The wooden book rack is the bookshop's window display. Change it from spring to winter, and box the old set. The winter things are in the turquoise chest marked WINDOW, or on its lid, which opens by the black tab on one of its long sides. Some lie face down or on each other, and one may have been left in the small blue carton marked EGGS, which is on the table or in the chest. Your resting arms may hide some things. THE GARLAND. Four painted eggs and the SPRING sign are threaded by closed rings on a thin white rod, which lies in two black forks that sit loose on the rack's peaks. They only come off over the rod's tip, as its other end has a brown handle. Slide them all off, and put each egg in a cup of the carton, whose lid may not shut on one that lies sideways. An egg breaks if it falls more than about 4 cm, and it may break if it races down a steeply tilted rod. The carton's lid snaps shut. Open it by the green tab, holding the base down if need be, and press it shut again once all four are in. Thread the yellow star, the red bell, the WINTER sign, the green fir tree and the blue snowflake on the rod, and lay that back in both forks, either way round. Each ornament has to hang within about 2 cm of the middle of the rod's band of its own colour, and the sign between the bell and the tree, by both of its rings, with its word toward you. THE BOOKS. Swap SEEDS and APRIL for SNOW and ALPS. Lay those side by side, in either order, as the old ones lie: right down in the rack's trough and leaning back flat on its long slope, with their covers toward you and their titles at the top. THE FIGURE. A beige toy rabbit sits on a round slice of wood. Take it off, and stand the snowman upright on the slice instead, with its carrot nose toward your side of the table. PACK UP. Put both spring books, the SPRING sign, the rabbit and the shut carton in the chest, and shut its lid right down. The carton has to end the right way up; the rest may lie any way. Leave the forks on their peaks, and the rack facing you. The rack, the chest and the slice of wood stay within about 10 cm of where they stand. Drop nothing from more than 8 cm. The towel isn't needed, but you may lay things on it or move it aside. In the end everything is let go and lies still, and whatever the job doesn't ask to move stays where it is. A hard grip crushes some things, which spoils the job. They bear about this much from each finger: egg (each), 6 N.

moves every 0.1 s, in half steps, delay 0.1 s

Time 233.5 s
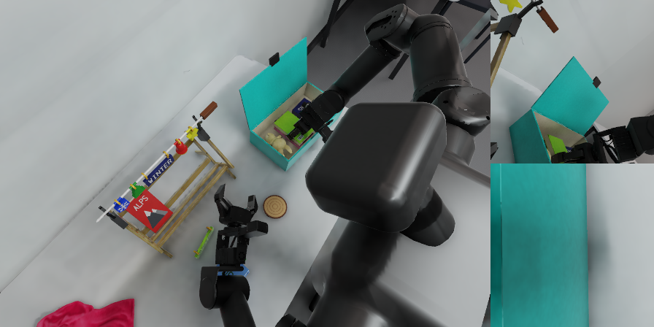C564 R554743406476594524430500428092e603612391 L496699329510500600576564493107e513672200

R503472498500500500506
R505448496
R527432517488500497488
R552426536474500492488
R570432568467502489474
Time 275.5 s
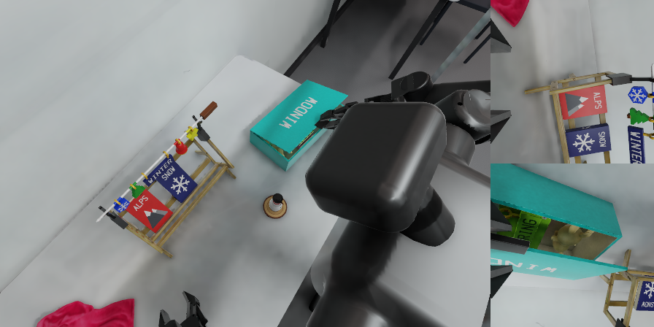C564 R574710393418555517448417519036e660618346 L455697245448556564577499564059e512610151

R506560491511500514500
R504552495510500510500
R498538501509502508500
R497530500506502508500
R515506497504500505500
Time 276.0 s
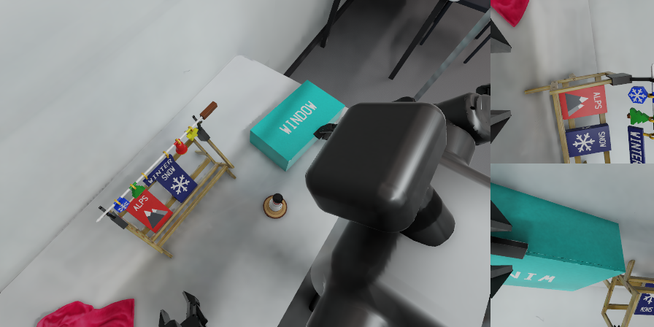C564 R576724391413544522458410511036e657628345 L455697245448556564577499564059e512610151

R534490492
R557474486
R567462480
R564444483
R555430484
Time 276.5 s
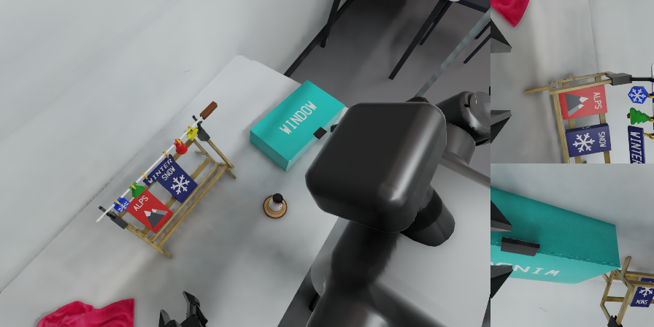C564 R586718389412542522460409510036e660622343 L455697245448556564577499564059e512610151

R543434488
R537446490
R525462494
R518474497
R508488497
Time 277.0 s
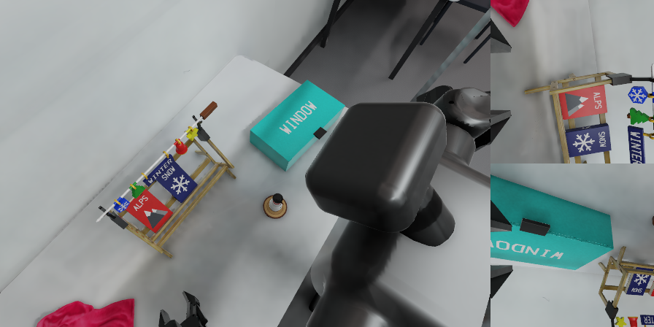C564 R595704387412542522459409510036e664610337 L455697245448556564577499564059e512610151

R503496498
hold
hold
hold
hold
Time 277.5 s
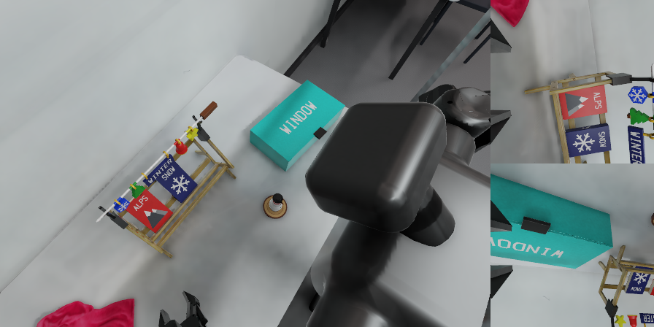C564 R596703386412542522459409511036e664609337 L455697245448556564577499564059e512610151

hold
hold
hold
hold
hold
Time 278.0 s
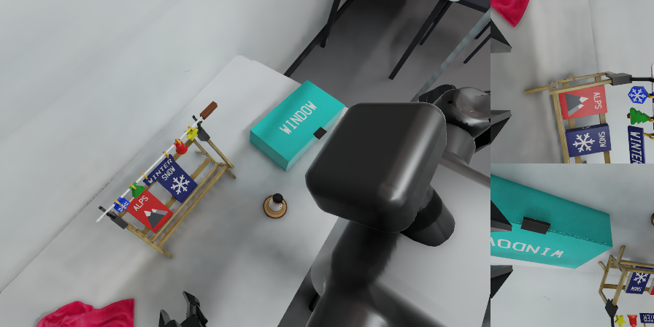C564 R596703386412542522459409511036e665609337 L455697245448556564577499564059e512610151

hold
hold
hold
hold
hold
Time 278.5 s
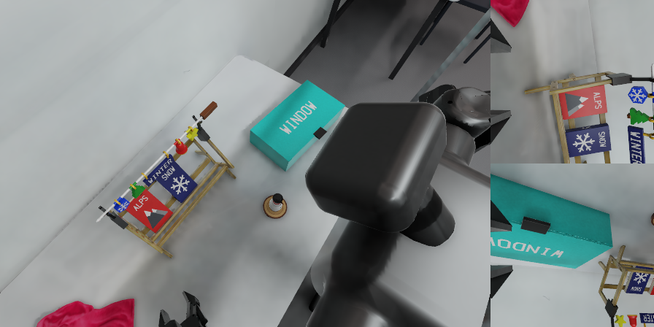C564 R596703386412542522459409511036e665609337 L455697245448556564577499564059e512610151

done
